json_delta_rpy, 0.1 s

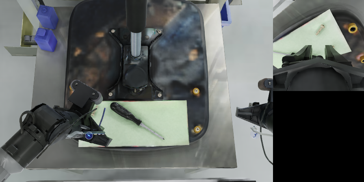R 225 -322 127, 48 -6 -88, 12 99 1, 23. L 186 114 121, 17 -26 -95, 54 83 -14, 24. Camera 27 3 919, 30 0 -95, -2 -100 0

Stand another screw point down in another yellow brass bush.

{"right": {"grip": 0.28}, "left": {"position": {"x": -2.3, "y": 3.2, "z": -1.5}, "rotation": {"roll": 0.4, "pitch": -0.7, "yaw": -3.5}}}
